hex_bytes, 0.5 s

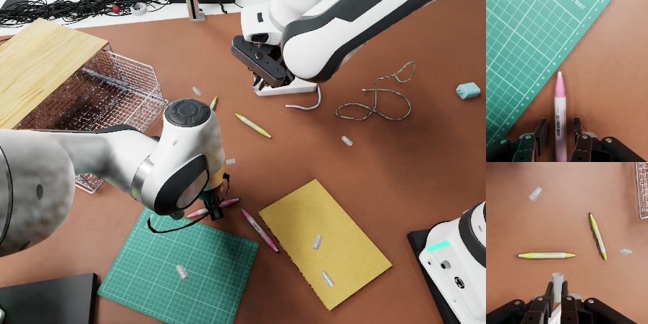R 27 543 564, -24 95 18, -76 -30 58, 13. L -93 704 310, 0 100 0, -35 0 94, 35. Camera 716, -2 85 53, 100 3 0

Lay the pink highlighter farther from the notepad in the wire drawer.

800800800800800800FF87FE8087B9800800800FF3
